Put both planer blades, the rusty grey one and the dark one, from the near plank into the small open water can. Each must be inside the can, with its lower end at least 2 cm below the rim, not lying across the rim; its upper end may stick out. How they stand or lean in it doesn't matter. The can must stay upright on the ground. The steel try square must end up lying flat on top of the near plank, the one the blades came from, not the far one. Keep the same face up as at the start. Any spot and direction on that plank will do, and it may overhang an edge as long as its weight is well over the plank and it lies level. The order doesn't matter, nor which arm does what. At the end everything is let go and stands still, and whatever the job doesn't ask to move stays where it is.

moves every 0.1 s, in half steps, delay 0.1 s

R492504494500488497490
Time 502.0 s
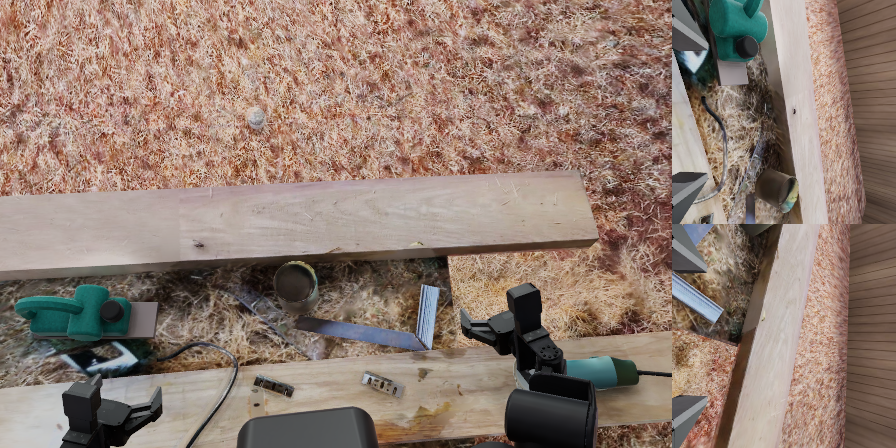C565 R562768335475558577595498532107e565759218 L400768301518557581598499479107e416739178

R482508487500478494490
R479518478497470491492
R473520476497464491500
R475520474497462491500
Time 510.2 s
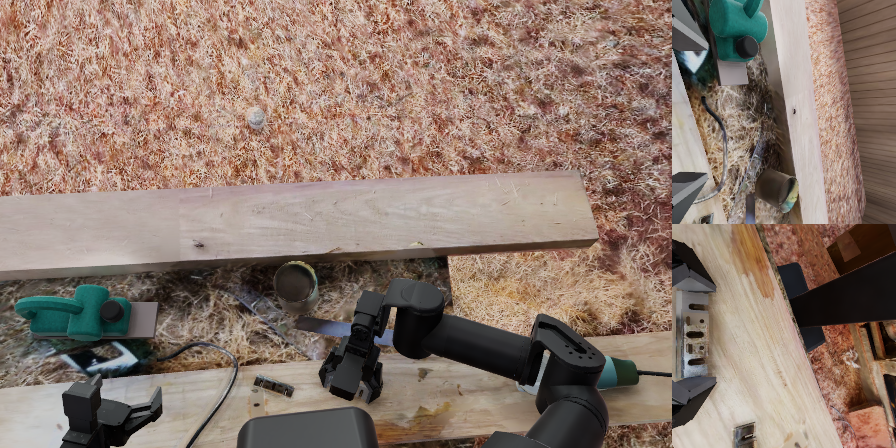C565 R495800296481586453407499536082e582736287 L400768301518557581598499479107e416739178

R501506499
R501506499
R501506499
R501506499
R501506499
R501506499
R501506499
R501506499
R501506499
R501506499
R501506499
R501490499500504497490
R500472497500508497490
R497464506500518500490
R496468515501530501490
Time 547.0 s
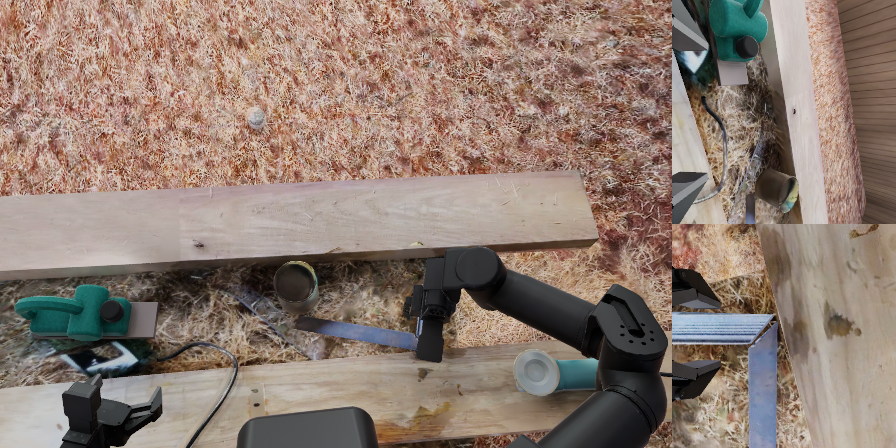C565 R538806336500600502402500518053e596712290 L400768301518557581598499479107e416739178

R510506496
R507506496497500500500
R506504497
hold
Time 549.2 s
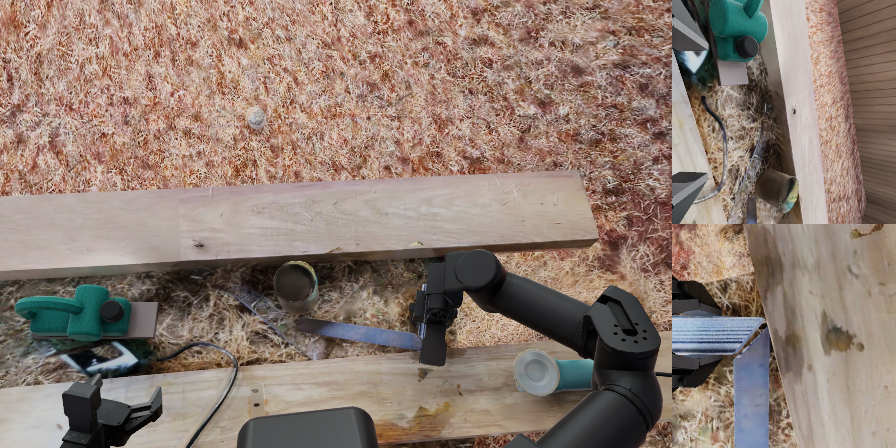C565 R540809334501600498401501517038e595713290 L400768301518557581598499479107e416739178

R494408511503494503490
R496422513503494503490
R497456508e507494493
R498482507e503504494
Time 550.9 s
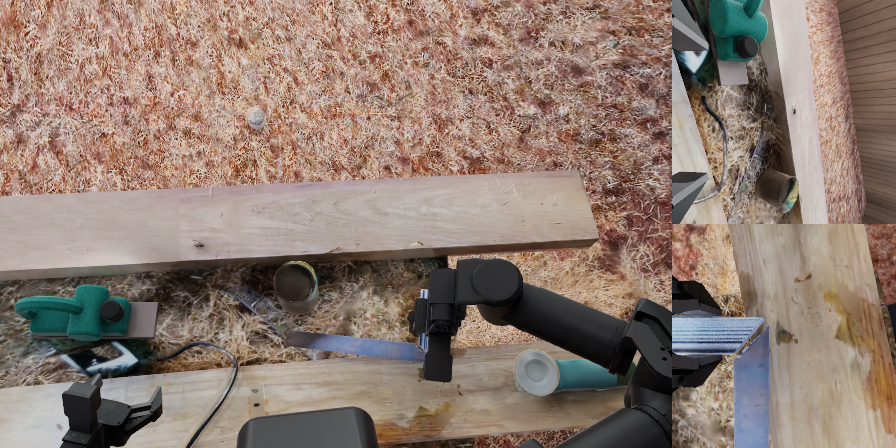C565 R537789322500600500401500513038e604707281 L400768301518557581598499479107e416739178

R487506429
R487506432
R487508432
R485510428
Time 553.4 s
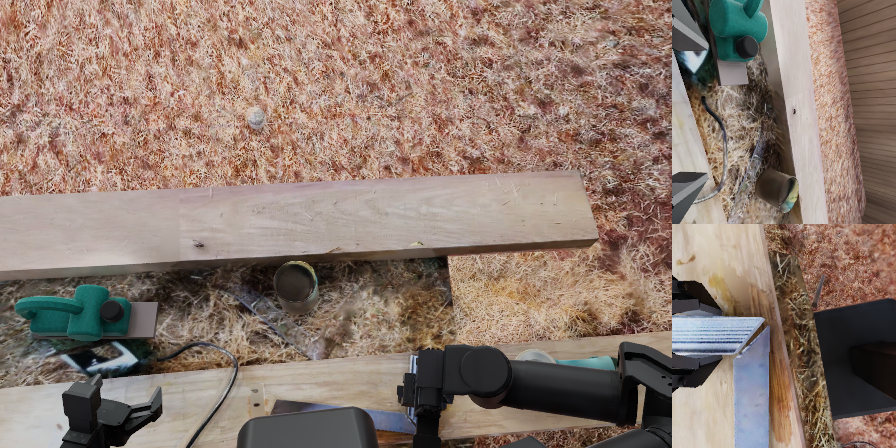C565 R530798292500600500401500513039e608712271 L400768301518557581598499479107e416739178

R500500500500500500520
R500500500500500500506
hold
hold
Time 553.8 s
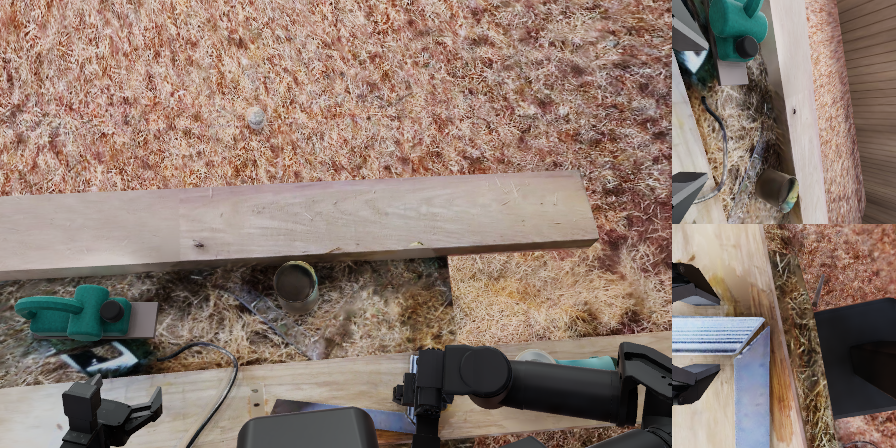C565 R530798292500600500401500514059e608712271 L400768301518557581598499479107e416739178

hold
R500482500500500500516
R500464500500500500516
R500436503501500499510
R500416503
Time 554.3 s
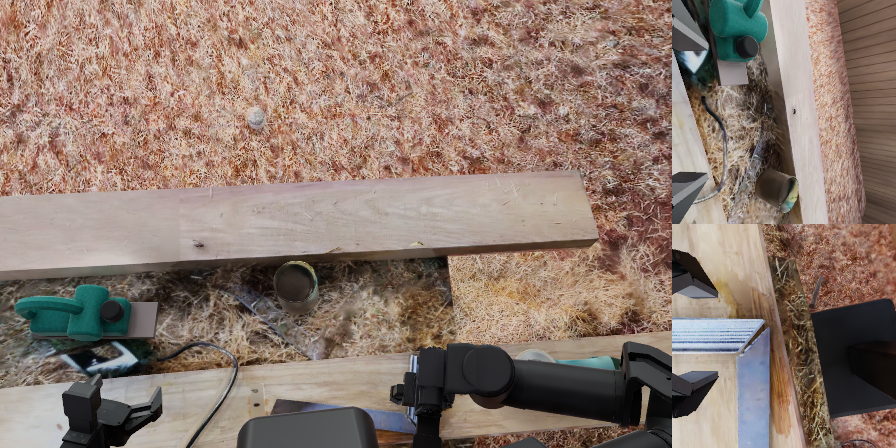C565 R530793291500600499401501514073e608710270 L400768301518557581598499479107e416739178

R498410507
R500412508
R500448508
R498482507
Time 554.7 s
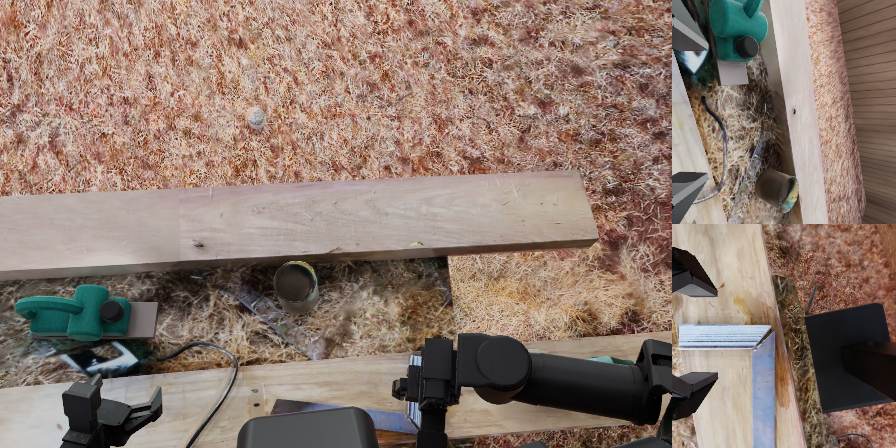C565 R530777291501600499401501514074e610705269 L400768301518557581598499479107e416739178

hold
hold
hold
hold
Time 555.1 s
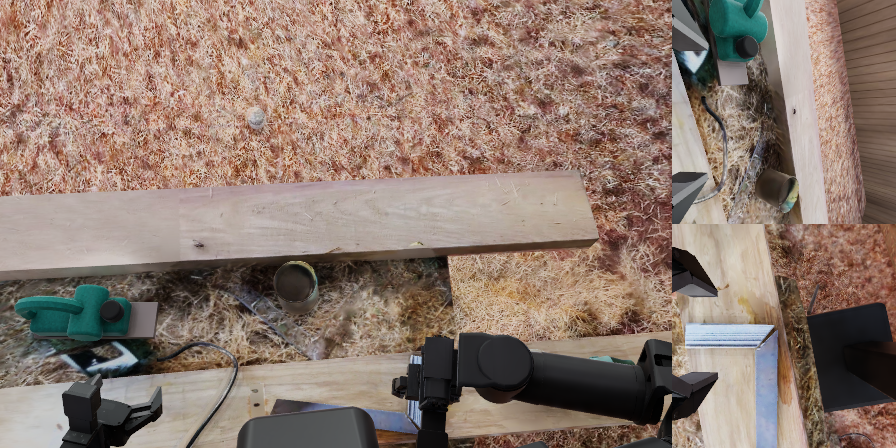C565 R530776292501600500401501513074e611704268 L400768301518557581598499479107e416739178

hold
hold
hold
hold
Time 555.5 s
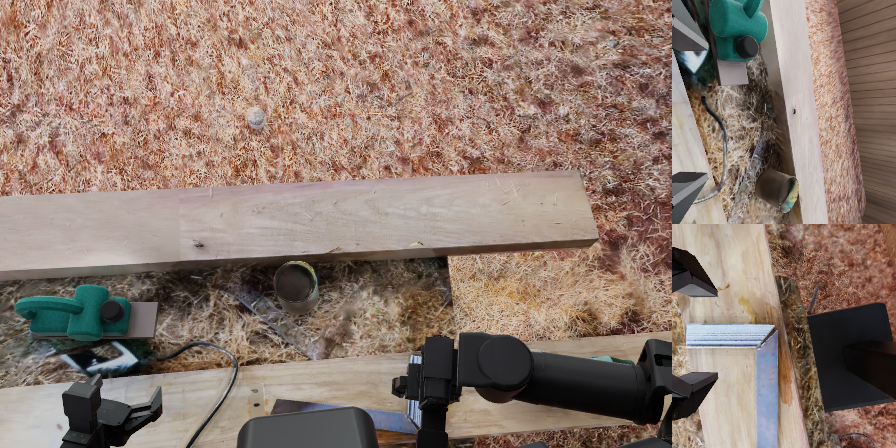C565 R530776292501600500401501514074e611704268 L400768301518557581598499479107e416739178

hold
hold
hold
hold
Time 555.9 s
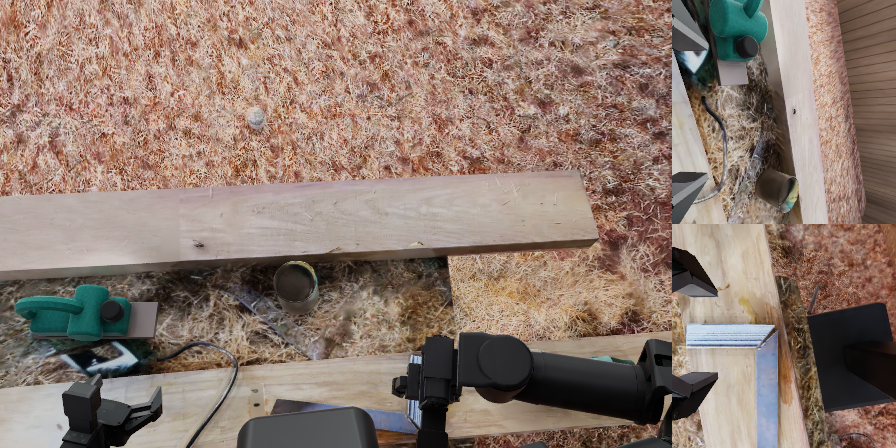C565 R530776292501600500401501514074e611704268 L400768301518557581598499479107e416739178

done
